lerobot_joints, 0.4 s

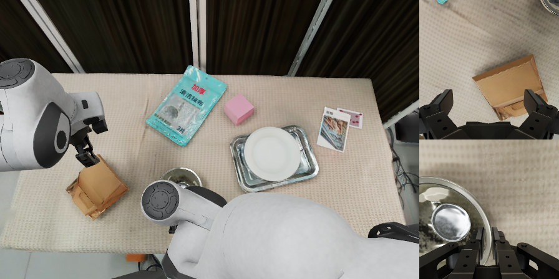R joints 13 11 32 -151 -30 163 114, 288 74 53, 8 1 -100, -100 -4 -8, 10. L joints 9 -12 -2 -149 0 137 27, 422 303 191, 0 0 -100, -90 -43 0, 85. Camera 183 -21 892, 37 2 -93, 6 -100 1
{"right_j1.pos": 12.8, "right_j2.pos": 11.4, "right_j3.pos": 31.6, "right_j4.pos": -151.2, "right_j5.pos": -29.6, "right_j6.pos": 162.7, "right_j7.pos": 114.3, "right_grip.pos": 12, "left_j1.pos": 8.8, "left_j2.pos": -11.8, "left_j3.pos": -1.7, "left_j4.pos": -148.7, "left_j5.pos": -0.3, "left_j6.pos": 136.8, "left_j7.pos": 27.3, "left_grip.pos": 100}

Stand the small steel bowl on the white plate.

{"right_j1.pos": 5.6, "right_j2.pos": -4.4, "right_j3.pos": 36.7, "right_j4.pos": -156.5, "right_j5.pos": -1.2, "right_j6.pos": 156.8, "right_j7.pos": 85.2, "right_grip.pos": 0, "left_j1.pos": 8.8, "left_j2.pos": -11.8, "left_j3.pos": -1.7, "left_j4.pos": -148.7, "left_j5.pos": -0.3, "left_j6.pos": 136.8, "left_j7.pos": 27.3, "left_grip.pos": 99}
